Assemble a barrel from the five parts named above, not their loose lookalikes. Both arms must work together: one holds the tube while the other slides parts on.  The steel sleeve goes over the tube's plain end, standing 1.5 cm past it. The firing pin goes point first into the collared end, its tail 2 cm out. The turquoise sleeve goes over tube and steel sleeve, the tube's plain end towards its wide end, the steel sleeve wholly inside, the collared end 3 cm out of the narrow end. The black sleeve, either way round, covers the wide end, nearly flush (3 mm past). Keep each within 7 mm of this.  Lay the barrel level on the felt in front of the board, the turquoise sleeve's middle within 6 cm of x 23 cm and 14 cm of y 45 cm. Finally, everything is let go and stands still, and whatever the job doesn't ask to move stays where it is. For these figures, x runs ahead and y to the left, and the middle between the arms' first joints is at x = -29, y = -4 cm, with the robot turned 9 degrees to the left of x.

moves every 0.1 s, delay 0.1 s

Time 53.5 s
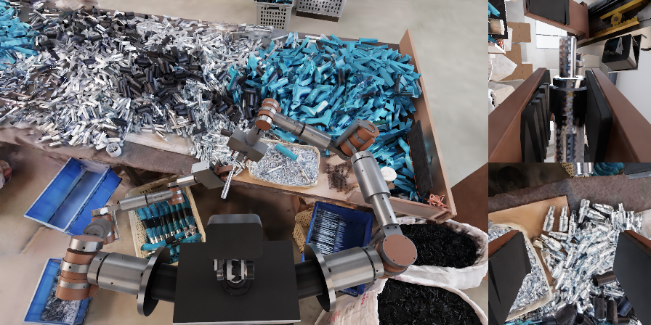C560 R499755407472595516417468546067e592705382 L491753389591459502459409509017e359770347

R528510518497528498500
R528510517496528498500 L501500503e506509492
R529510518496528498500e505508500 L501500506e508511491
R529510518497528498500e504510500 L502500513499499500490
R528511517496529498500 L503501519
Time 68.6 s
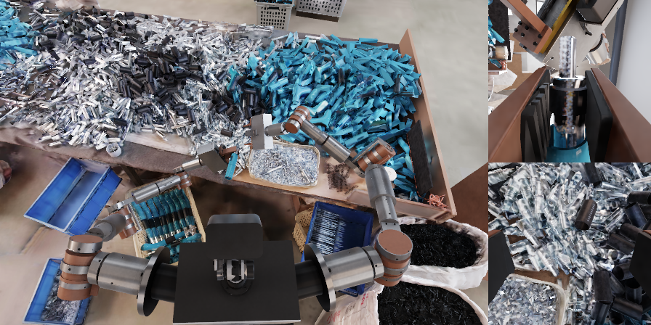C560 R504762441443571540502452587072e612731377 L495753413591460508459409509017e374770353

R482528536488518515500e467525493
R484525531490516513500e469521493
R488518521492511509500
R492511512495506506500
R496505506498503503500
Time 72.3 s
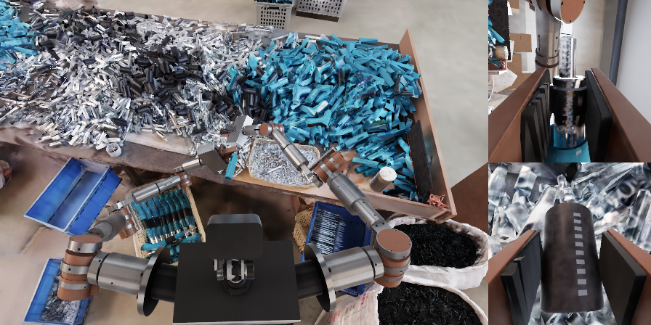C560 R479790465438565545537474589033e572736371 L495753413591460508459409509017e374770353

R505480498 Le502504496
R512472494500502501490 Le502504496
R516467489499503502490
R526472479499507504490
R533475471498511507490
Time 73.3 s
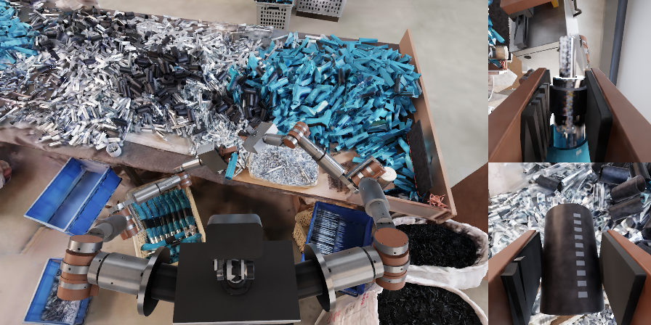C560 R504765440441558557565492576033e612750369 L495753413591460508459409509017e374771352

R528484455495516511490
R512486451495517512490
R499488447494519512490 L500500501
R486487443494519513490 L501501504
R481489442495520514490 L502500507
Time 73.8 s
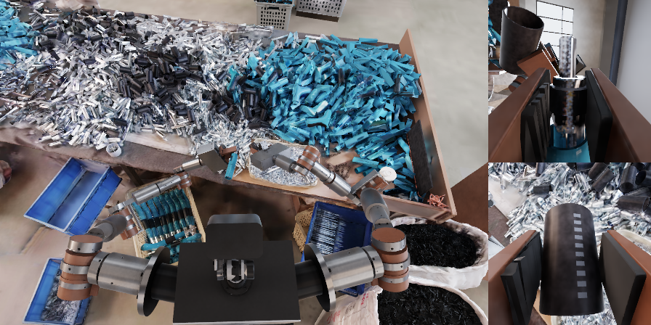C560 R514757415452554569586516548033e613759363 L495754413591460508459409509017e375771352

R479489440494520515490 L503500510
R479488440494519515490e465424551 L503499512
R483484445496520512490e440446530 L502499509
R479484442496520512490e417484494 L502499506
R466491451495517512490 L501500503
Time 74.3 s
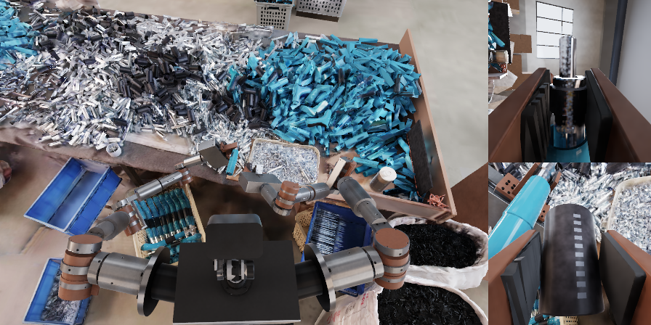C560 R505751382470552580590544504033e583749366 L496754418591460508459409509017e378768355

R458497462496514511490
R459502478497511508490
R459505490497508506490
R473504500498505504490
R487502506499502502490
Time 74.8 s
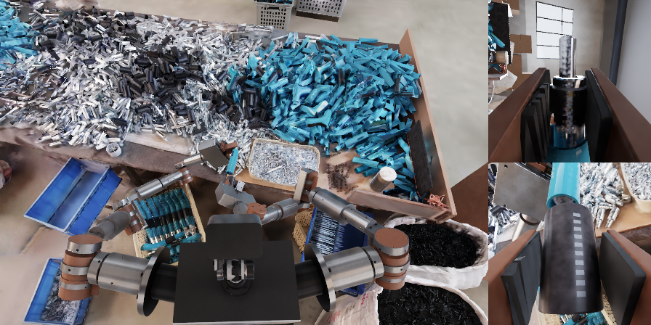C560 R485752372478553582581556485033e557749355 L496753419591460508459409509017e379768355

R496501508e501493506
R501500506e503492508
R501499504
hold
hold
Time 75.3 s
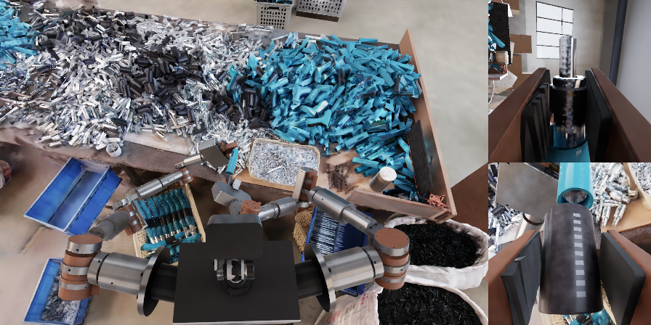C560 R485753375479554582581556483033e555748355 L496753419591460508459409509017e379768355

hold
R500499502494504501490
R499498503489508503490
R497496505484513504490
R497496507479516505490
R497496506483512504490
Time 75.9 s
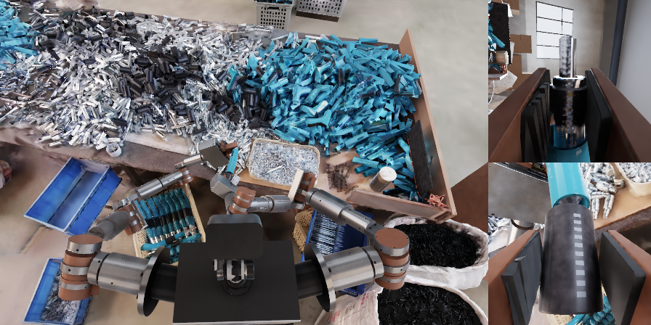C560 R484752377488568572574554461033e551746353 L496753419591460508459409509017e379768355

R498497507488509503490e493483505
R500499506494504502490e502485511
R503500506
R504503503
R504505501
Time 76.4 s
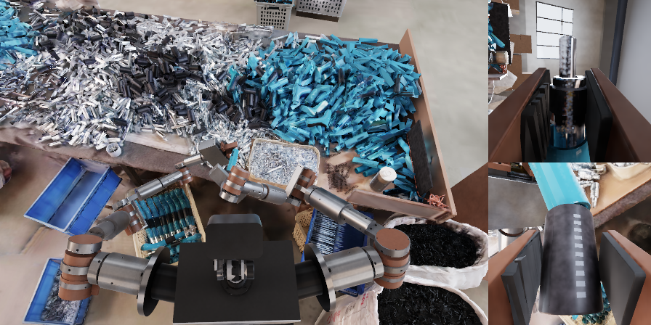C560 R484751380493578562568550446033e548741354 L496753419591460508459409509017e379768355

R503504502502500499490e509493510
R503503503502499499490e510490513
R503501504508494498490
R503502502513491497490
R503503500515488496490
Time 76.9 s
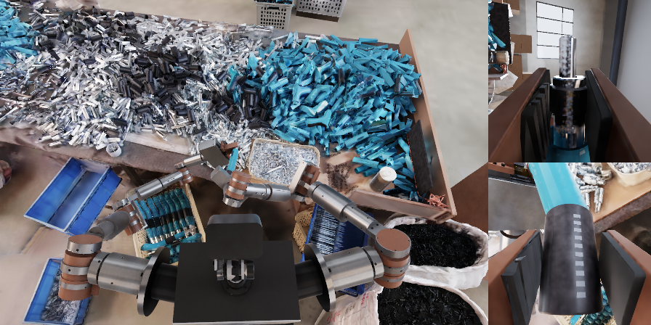C560 R486753381489571570572554457033e554740359 L496754418591460508459409509017e379768355

R503504500517487496490
R504503503513491497490e518496513
R503501505507494497490e513492511
R502499507503497498490
R501499505
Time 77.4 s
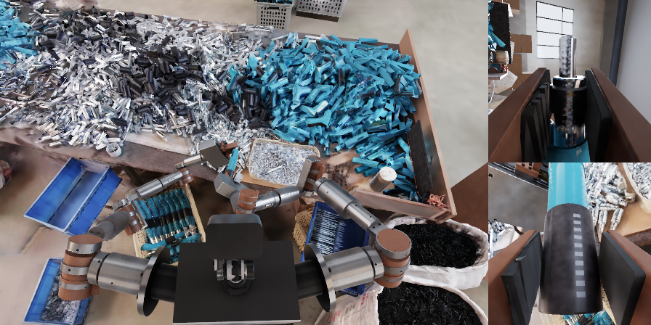C560 R487754382481557580580556479033e561740364 L496754418591460508459409510017e379768355

R500499503
hold
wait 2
R501500503
R502500505
R504500510
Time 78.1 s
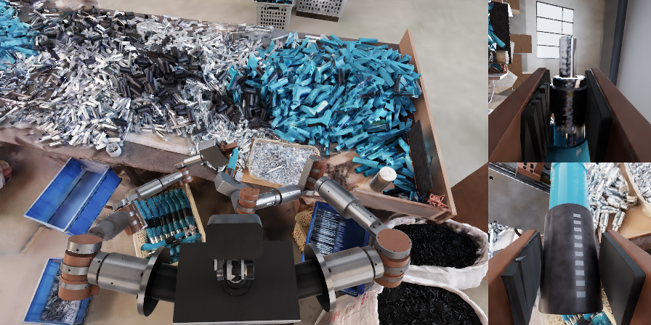C560 R487754384481557580580556479033e563739365 L496754418591460508459409510017e379768355

R505500514500499500490
R505500516
R505501516
R503501511
R502500507
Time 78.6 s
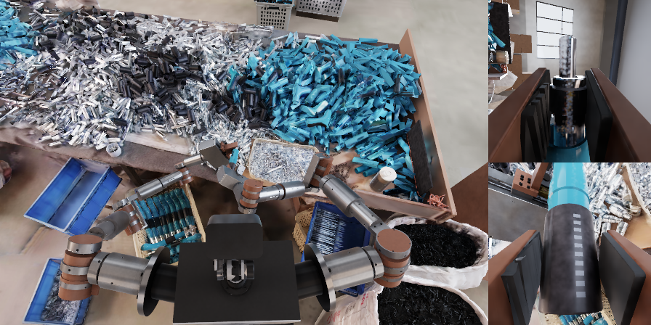C560 R489754390480557580580556480033e567739367 L496754418591460508459409509017e379768355

R501500504
hold
hold
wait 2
R500500500500500500518
R501500500500500500518
